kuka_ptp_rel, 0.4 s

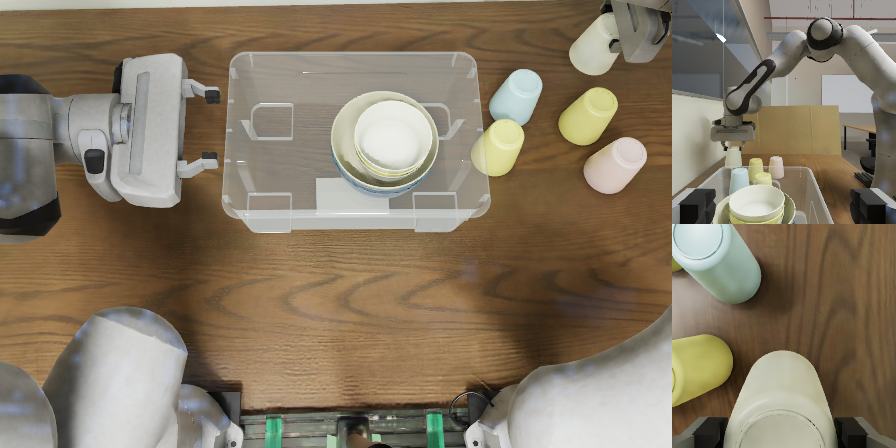R joints -14 34 -1 -104 0 138 -62, 625 -421 133, -1 0 -100, 100 3 -1, 59. L joints 68 13 -45 -148 -66 89 -160, 371 188 257, 3 -100 0, -100 -3 0, 77. Camera 30 38 891, 32 -1 -95, 0 -100 1

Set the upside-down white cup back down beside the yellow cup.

R: PTP_REL {A1 -0.05, A2 4.48, A3 0.11, A4 0.71, A5 0.06, A6 3.79, A7 0.01}
R: GRIP(53.8)
L: GRIP(78.0)
